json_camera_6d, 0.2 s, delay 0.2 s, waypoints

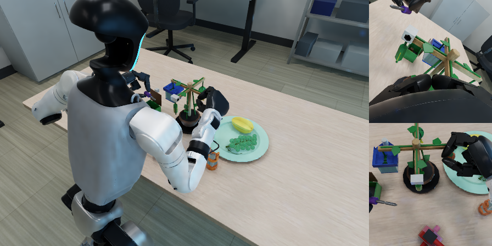R 54 -82 847, -65 -19 74, 44 -89 16, 0, tips -31 84 128, -31 90 122, -59 42 53. L -140 -109 865, 79 60 12, 60 -80 5, 12, tips 23 74 116, 24 95 119, 54 44 49. Camera 694, 0 -73 -68
{"right": {"position": [0.054, -0.082, 0.847], "rotation": [-0.623, -0.424, -0.658, 0.438, -0.885, 0.155], "gripper": 0.000, "thumb": [-0.031, 0.084, 0.128], "index": [-0.031, 0.090, 0.122], "middle": [-0.059, 0.042, 0.053]}, "left": {"position": [-0.140, -0.109, 0.865], "rotation": [-0.123, -0.036, 0.992, 0.599, -0.799, 0.045], "gripper": 0.012, "thumb": [0.023, 0.074, 0.116], "index": [0.024, 0.095, 0.119], "middle": [0.054, 0.044, 0.049]}}

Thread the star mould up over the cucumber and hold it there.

{"right": {"position": [0.064, -0.083, 0.848], "rotation": [-0.623, -0.433, -0.652, 0.445, -0.881, 0.161], "gripper": 0.000, "thumb": [-0.031, 0.084, 0.128], "index": [-0.031, 0.090, 0.122], "middle": [-0.059, 0.042, 0.053]}, "left": {"position": [-0.140, -0.109, 0.864], "rotation": [-0.127, -0.032, 0.991, 0.596, -0.802, 0.050], "gripper": 0.000, "thumb": [0.024, 0.074, 0.117], "index": [0.024, 0.095, 0.119], "middle": [0.054, 0.044, 0.049]}}
